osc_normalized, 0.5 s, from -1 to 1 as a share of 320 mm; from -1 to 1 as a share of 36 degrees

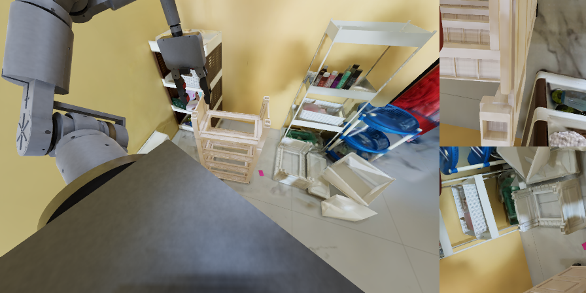R 264 -502 857, 80 1 -60, -60 2 -80, 106. L 548 562 676, 7 -11 -99, -45 88 -13, 106. Base. Head 40 52. Camera 121 39 1114, 47 40 -79, 64 -77 -1

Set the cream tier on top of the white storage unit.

[0.000, 0.000, 0.000, 0.000, 0.000, 0.000, -1.00, 0.000, 0.001, 0.036, 0.000, -0.001, 0.001, -1.00, 0.000, 0.000, 0.000, 0.000, 0.000]
